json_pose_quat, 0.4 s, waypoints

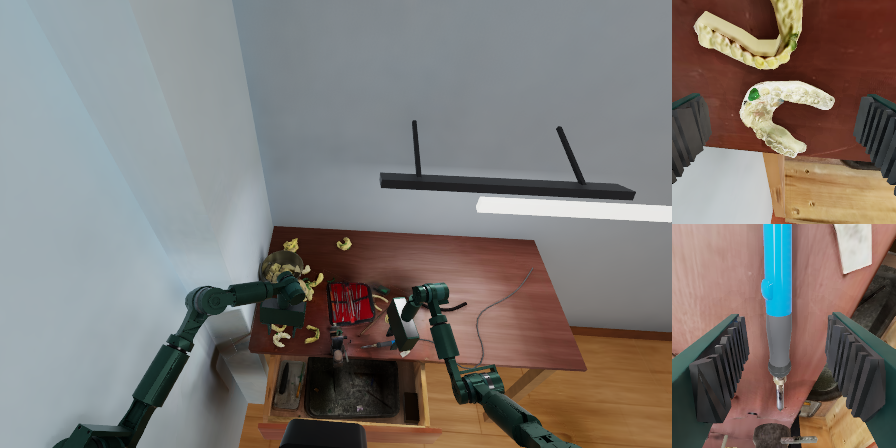R 495 -189 40, -4 16 -99, -97 -26 0, 43. L 501 210 41, -11 12 -99, 0 -99 -12, 79. Camera -77 -17 1253, 68 4 -73, 7 -100 1
{"right": {"position": [0.495, -0.189, 0.040], "rotation": [0.049, -0.790, 0.608, 0.065], "gripper": 0.043}, "left": {"position": [0.501, 0.210, 0.041], "rotation": [0.060, -0.997, -0.003, 0.056], "gripper": 0.079}}

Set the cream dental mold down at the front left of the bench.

{"right": {"position": [0.499, -0.197, 0.098], "rotation": [0.053, -0.789, 0.609, 0.063], "gripper": 0.056}, "left": {"position": [0.510, 0.203, 0.099], "rotation": [0.057, -0.997, -0.006, 0.055], "gripper": 0.080}}
